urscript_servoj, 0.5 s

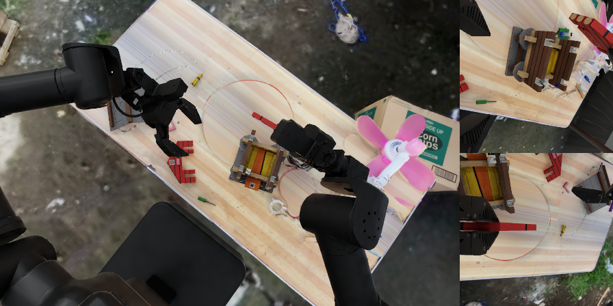R joints -78 -32 63 -93 -13 46 69, 573 -1 277, 19 52 -83, 96 9 27, 12. L joints -111 72 -112 -110 76 43 -44, 416 175 203, 2 -68 -73, -88 -36 30, 108. Camera 342 -12 985, 14 11 -98, 62 -78 0
servoj([-1.3694, -0.5627, 1.0970, -1.6319, -0.2355, 0.8096, 1.2089]) # right
rq_move(226) # right
servoj([-1.9422, 1.2582, -1.9631, -1.9204, 1.3201, 0.7419, -0.7745]) # left
rq_move(1) # left

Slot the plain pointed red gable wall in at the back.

servoj([-1.4826, -0.4177, 1.1872, -1.1886, -0.2621, 0.5008, 1.5571]) # right
rq_move(255) # right
